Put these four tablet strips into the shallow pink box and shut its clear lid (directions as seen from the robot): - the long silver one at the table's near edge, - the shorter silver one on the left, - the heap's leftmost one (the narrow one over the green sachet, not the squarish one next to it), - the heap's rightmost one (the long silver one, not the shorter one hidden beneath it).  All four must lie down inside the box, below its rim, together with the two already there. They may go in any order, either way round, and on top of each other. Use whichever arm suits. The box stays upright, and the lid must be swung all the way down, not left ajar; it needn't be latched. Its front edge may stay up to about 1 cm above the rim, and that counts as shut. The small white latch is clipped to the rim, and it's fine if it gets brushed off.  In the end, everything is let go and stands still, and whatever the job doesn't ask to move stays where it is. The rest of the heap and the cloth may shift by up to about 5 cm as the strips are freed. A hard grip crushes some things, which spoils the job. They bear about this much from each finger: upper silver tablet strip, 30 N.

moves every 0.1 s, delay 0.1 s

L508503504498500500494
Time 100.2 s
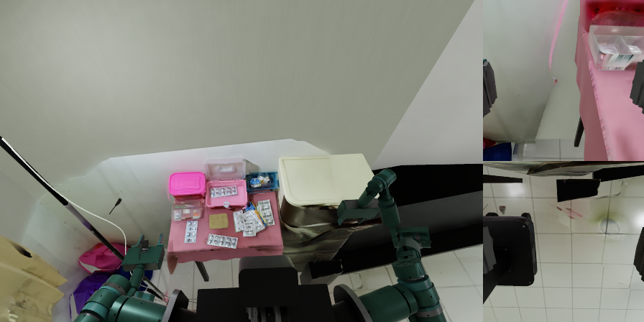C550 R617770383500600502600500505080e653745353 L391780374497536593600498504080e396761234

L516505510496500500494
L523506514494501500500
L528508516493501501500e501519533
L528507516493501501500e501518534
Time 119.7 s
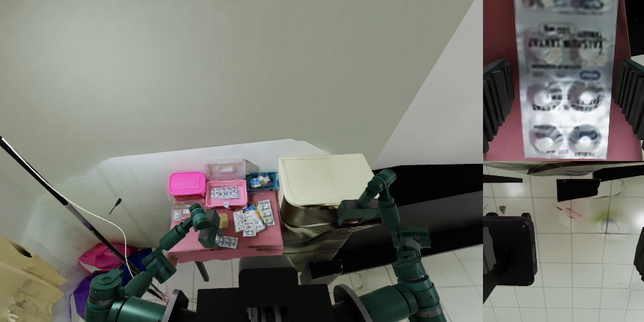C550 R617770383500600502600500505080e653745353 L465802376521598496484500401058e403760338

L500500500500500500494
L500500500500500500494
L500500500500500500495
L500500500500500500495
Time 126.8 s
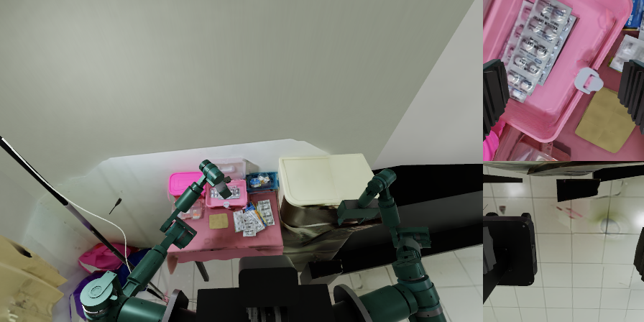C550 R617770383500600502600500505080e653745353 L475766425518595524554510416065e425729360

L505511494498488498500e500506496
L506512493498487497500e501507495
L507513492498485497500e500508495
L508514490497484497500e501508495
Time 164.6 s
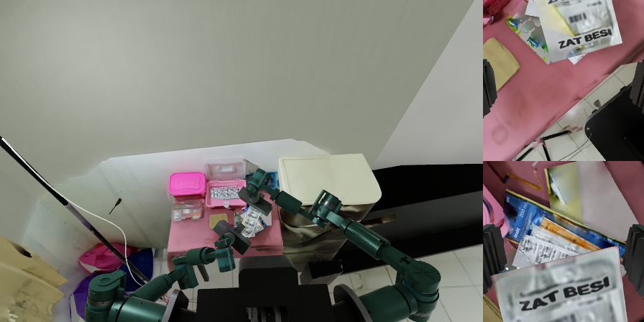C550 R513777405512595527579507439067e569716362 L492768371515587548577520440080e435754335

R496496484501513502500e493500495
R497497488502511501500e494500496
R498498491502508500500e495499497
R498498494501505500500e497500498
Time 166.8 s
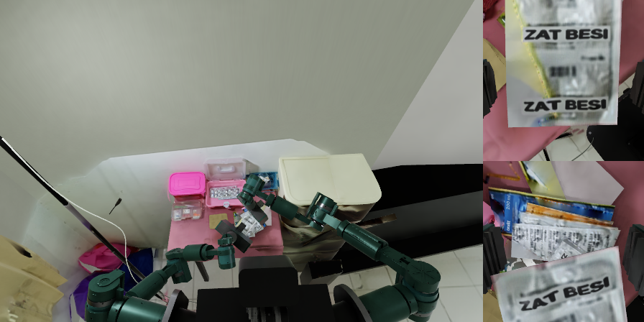C550 R512776398516595527564511424067e566716359 L493776375514587548578520440080e428753340

L500500500500500500495
L500501500500500500494
L500500500500500500494
L500500501500500500494
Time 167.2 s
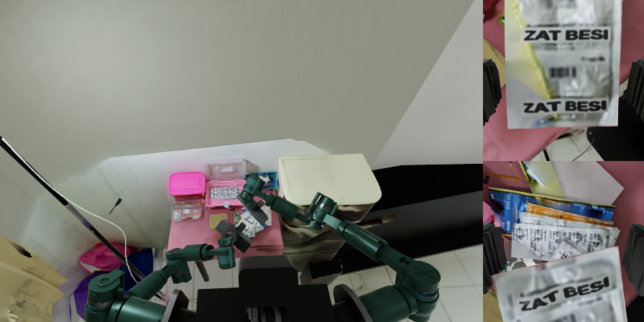C550 R512776398516595527564511424067e566716359 L493776376514587548578520440073e428753340

L500500500500500500494
L500500500500500500494
L500500500500500500494
L500500500500500500494
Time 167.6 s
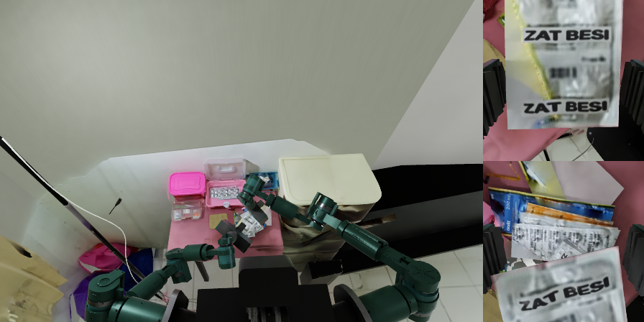C550 R512776398516595527564511424067e566716359 L493776376514587548578520440065e428753340

L500500500500500500494
L500500500500500500494
L500500500500500500495
L500500500500500500495
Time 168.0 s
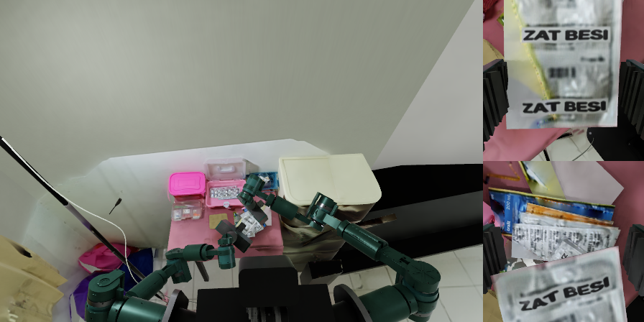C550 R512776398516595527564511424067e566716359 L493776376514587548578520440062e428753340

L500500500500500500507
hold
hold
hold
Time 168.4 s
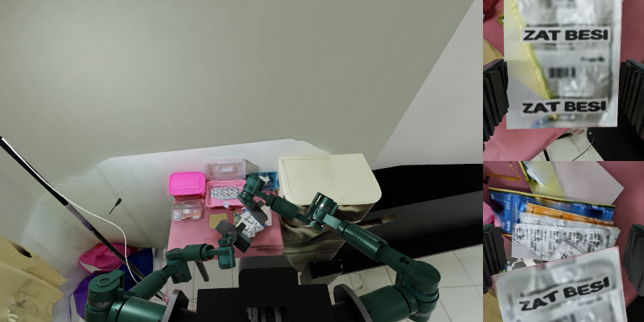C550 R512776398516595527564511424067e566716359 L493777376514587548578520440062e428753340

R500500500500499500514
R500500500500500500514
R500500500500500500507
hold
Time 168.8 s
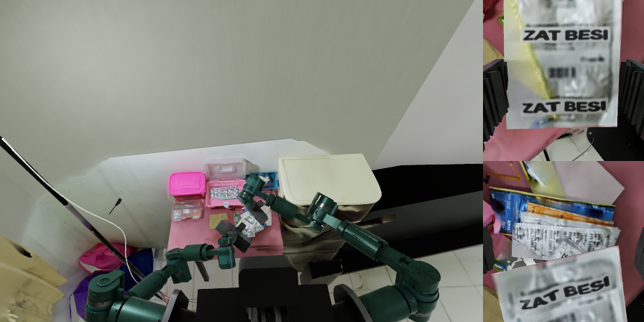C550 R512776398516595527564511424080e566716359 L493777376514587548578520440062e428753340

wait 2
R503491503
R505482506
R511471514
R516463520
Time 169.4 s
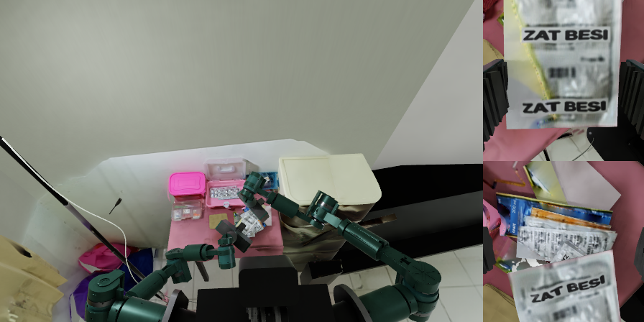C550 R513770399516595527565511424080e567713361 L493777376514587548578520440062e428753340

R519461524
R521461526
R519465524
R516470520
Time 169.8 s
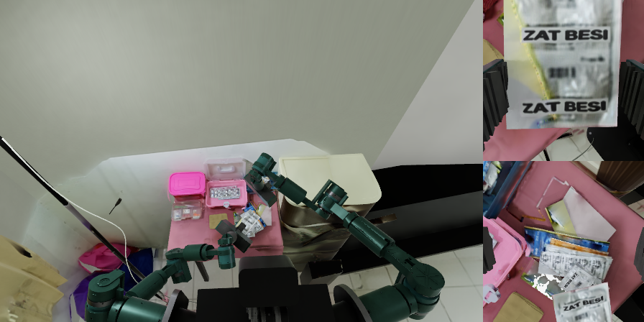C550 R521754410516595527565511425080e571703366 L493777376514587548578520440062e428753340

R508484510
R502496502
Re503496502
hold
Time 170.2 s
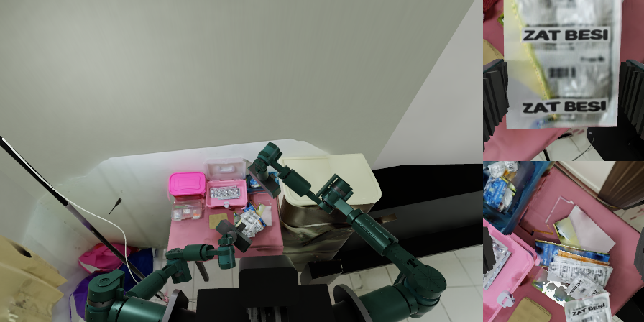C550 R524748414516595527564511424080e573698368 L493777376514587548578520440062e428753340

hold
hold
hold
hold
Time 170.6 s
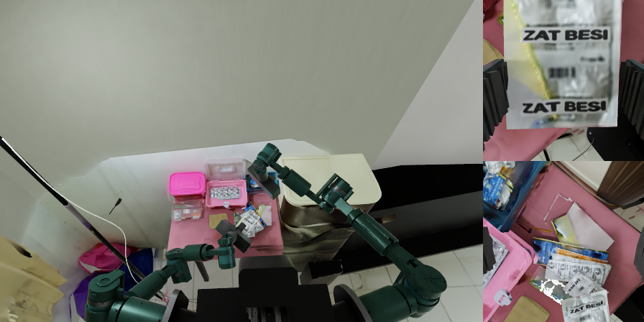C550 R524748414516595527565511424080e573698369 L493777376514587548578520440062e428753340

L500500502e499500500
L499501506500501501500e499499501
L497501511500502503500e498498503
L494502517499503504500e497496506
L493502523499504504500e496495507
L491502527499505505500e496495508
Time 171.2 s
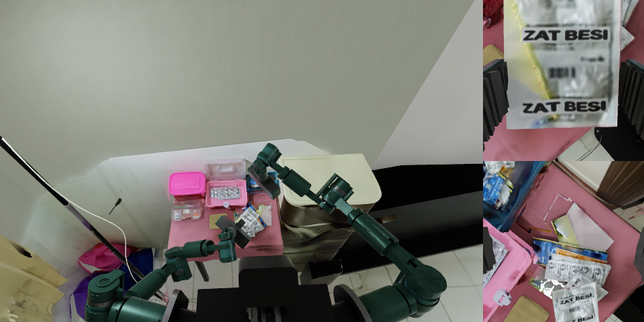C550 R524748414516595527565511424080e573698369 L491778381512588546574523437062e427752341

L489502530498506506500e496493509
L487502533497506506500e496492511
L485502535496507506500e495491512
L484502536496508505500e494491512
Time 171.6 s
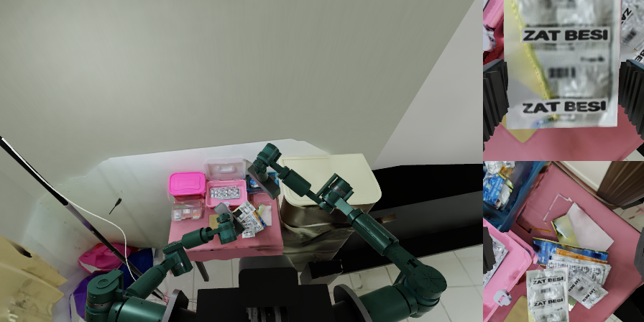C550 R524748414516595527565511424080e573698369 L485779394508591542565527429062e425749345

L483502536496509504500e493490512
L481502536495510503500e493490512
L480501536495510502500e493489512
L481501535495510501500e493488512
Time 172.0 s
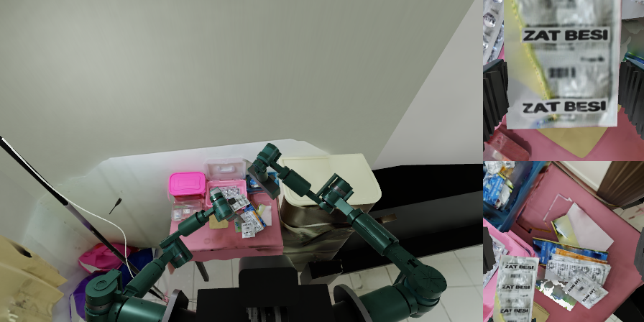C550 R524748414516595527565511424080e573698369 L476780410508594534552525418062e422745350

L481501533495511499500e492488512
L481501530496511498500e491489511
L482501528497511497500e492489511
L485500525497511496500e493488510
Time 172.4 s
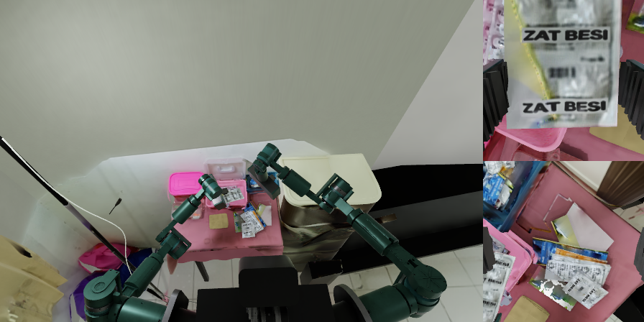C550 R524748414516595527565511424080e573698369 L467781423515596525536518409062e418740355

L486500523497510495500e494488510
L488499521498510494500e494489509
L490499518499510494500e494490508
L491499515500509494500e495490507
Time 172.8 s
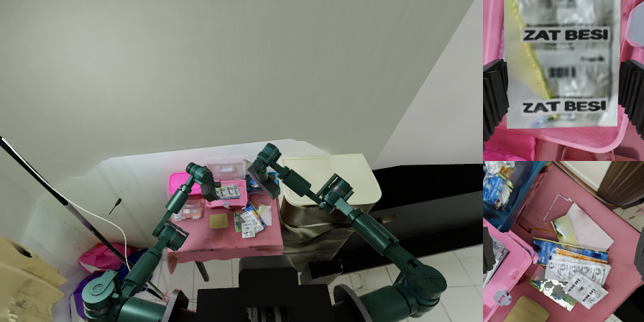C550 R524748414516595527565511424080e573698369 L461782432526595518521513403062e415735359

L493499513500508494500e495492506
L495499511500507495500e496491506
L497498509501506495500e496493505
L498498507501505496500e497496503
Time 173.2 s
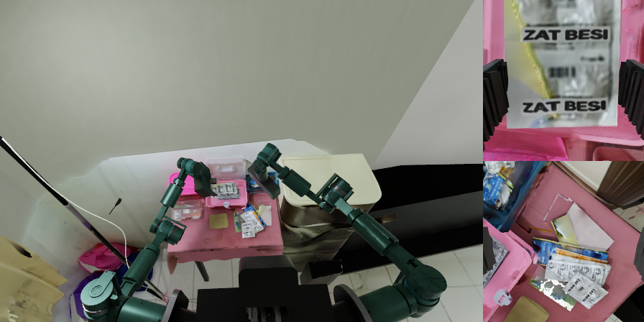C550 R524748414516595527565511424080e573698369 L458782437536592515510512401062e413732362

L498499505501503497500e498496502
L499499503e499498501
Le500499501
hold
